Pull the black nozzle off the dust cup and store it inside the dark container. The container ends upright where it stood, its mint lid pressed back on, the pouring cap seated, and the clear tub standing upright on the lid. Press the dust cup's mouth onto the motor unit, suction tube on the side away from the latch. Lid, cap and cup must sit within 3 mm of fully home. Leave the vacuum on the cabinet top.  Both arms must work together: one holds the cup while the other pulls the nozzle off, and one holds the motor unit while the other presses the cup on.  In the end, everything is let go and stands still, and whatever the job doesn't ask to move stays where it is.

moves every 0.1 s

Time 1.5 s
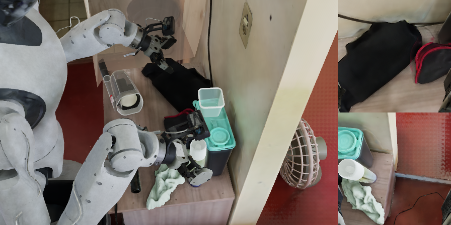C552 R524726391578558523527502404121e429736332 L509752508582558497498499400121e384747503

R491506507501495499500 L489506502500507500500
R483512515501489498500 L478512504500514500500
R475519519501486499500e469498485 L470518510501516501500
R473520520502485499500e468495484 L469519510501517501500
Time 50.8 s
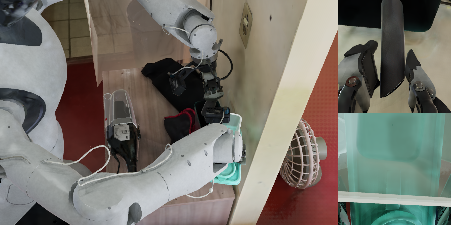C552 R541751408519586547598485488110e468677333 L536741457522597490481515597029e460664509

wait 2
L502514499
L503529498
L500539498
L499540498
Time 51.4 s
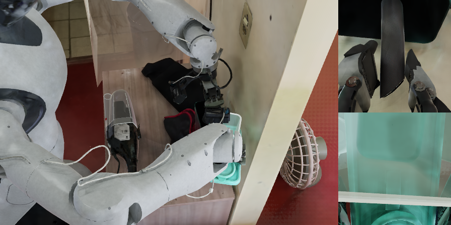C552 R541751408519586547598485488110e468677333 L537750456523597490481515597029e461668508

L500538499
L500539499
L500539499
L499530499e502513491
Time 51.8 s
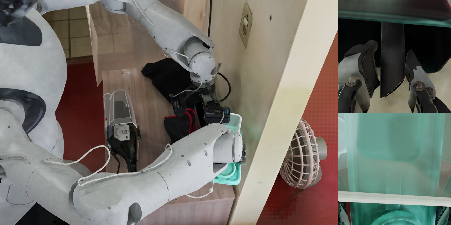C552 R541751408519586547598485488110e468677333 L537766455523597489481515597029e462678505

L499529499e501513490
L501533500
L499525500
L498524499
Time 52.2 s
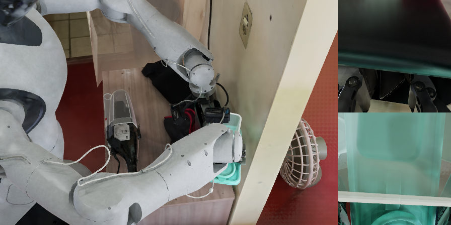C552 R541751408519586547598485488110e468677333 L538776455523597490481515597029e462684501

L501527499
L499529499
L499523499
L500511500500500500514
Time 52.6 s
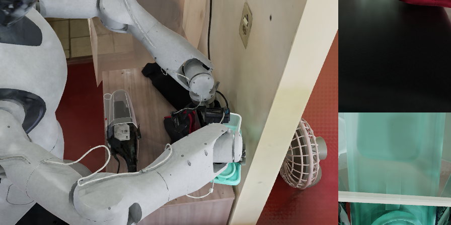C552 R541751408519586547598485488110e468677333 L538785455523597490481515597030e462689497

L499505500500500500514
L500501500500500500512
hold
hold
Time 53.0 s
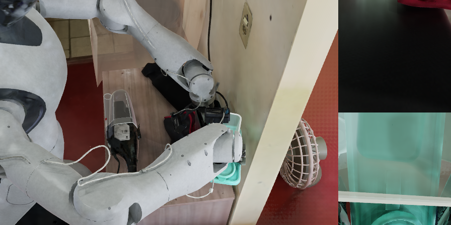C552 R541751408519586547598485488110e468677333 L538785455523597490481515597041e462690497

hold
hold
L499485501
L499470502
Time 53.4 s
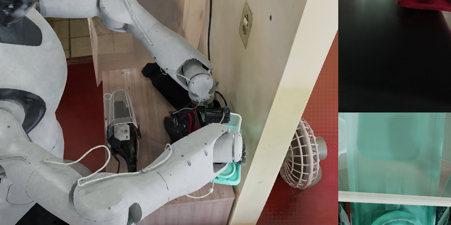C552 R541751408519586547598485488110e468677333 L537785455522597490481514597041e462689498

L502469502
L501468501
L499466502
L501460502
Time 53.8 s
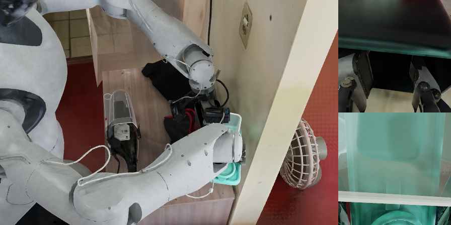C552 R541751408519586547598485488110e468677333 L537770456522597490481514597041e462680504

L501471502
L499471502496497501500
L496467505492494503500
L500473505494495502500
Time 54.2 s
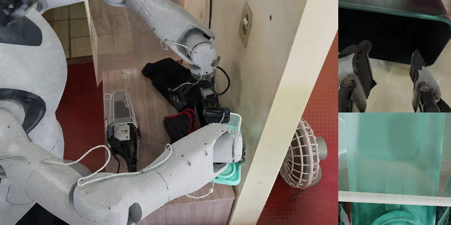C552 R541751408519586547598485488110e468677333 L536760457521597485477519595041e461674509

L498477505491493503500
L494475505487489505500
L494474512485487506500e490490529
L493478512484488506500e488492528
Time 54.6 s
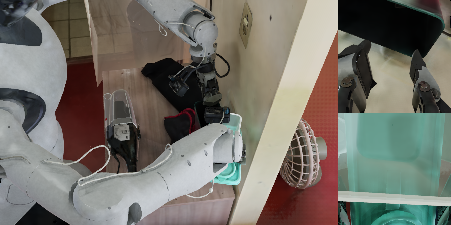C552 R541751408519586547598485488110e468677333 L533750459516594470461534586041e458671518

L494487511484490505500
L496492509483491505500
L495496506482492505500
L495497506482492506500
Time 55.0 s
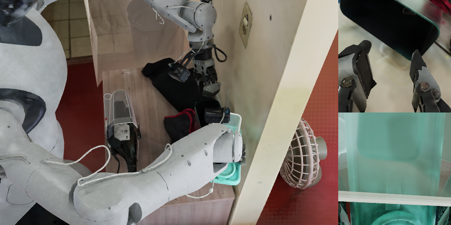C552 R541751408519586547598485488110e468677333 L532746462514585450448550570041e454674528

L495499507482492506500
L495499507482492505500
L494500509482492506500
L494499508482492506500e488513516
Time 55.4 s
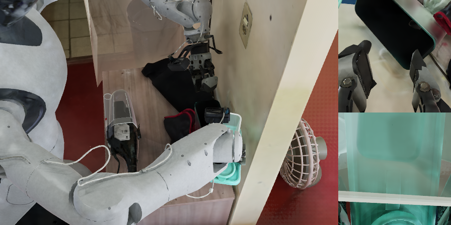C552 R541751408519586547598485488110e468677333 L529746465514571431437560549041e449680536

L495500509483492506500
L494501511483492506500
L494502510482492506500
L494501510482491506500
